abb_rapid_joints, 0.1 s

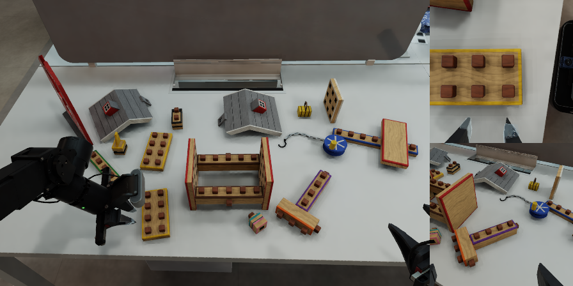R joints -40 39 35 -35 -61 -36, 239 -301 214, 84 44 -31, 46 -89 -1, 74. L joints -1 98 65 -51 29 78, 319 215 72, 9 -49 -87, -99 -16 -1, 26. Camera -1 -1 701, 64 4 -77, 2 -100 -3
T_ROB_R: MoveAbsJ [-40.1,39.1,34.7,-34.7,-61.4,-35.8], vmax, fine, tool0;
T_ROB_R: g_MoveTo 74.4;
T_ROB_L: MoveAbsJ [-1.3,97.9,65.4,-50.6,29.0,78.0], vmax, fine, tool0;
T_ROB_L: g_MoveTo 26.3;

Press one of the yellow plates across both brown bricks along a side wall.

T_ROB_R: g_MoveTo 75.0;
T_ROB_L: MoveAbsJ [-1.9,98.5,64.6,-49.1,28.9,76.6], vmax, fine, tool0;
T_ROB_L: g_MoveTo 66.3;
